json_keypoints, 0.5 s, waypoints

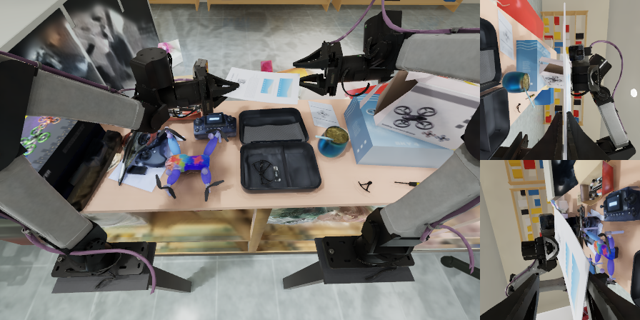R 368 -160 260, 20 96 -22, -9 -20 -98, 40. L 351 -1 234, 28 -96 -5, 1 -5 100, 2. Camera -87 -1 558, 56 -2 -83, -3 -100 1
{"right": {"points": [344.2, -275.2, 285.5, 370.8, -154.5, 288.8, 365.2, -166.5, 230.3]}, "left": {"points": [317.3, 113.5, 240.0, 351.1, -2.0, 244.3, 350.9, -0.9, 222.7]}}

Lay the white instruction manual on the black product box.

{"right": {"points": [309.8, -324.6, 304.4, 344.4, -206.4, 293.4, 337.0, -224.6, 236.9]}, "left": {"points": [309.8, 161.8, 257.2, 346.5, 47.2, 259.5, 346.2, 48.4, 239.6]}}
